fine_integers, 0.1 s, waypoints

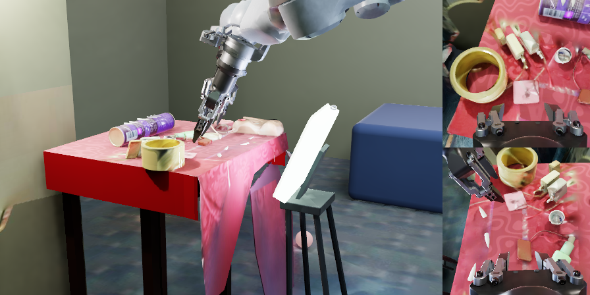R 660 -7 61, 0 54 -84, 100 0 0, 41. L 614 134 54, 41 11 -90, 26 -97 0, 64. Camera -10 1180 347, 46 -85 -26, -88 -47 0
65960,-694,6097,-19031,-18947,-5529,4121,61376,13359,5356,-29832,-3888,-6676,6439

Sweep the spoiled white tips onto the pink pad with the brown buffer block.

66183,-394,4947,-19084,-18978,-5514,4028,61844,13264,4374,-29823,-3998,-6670,6402
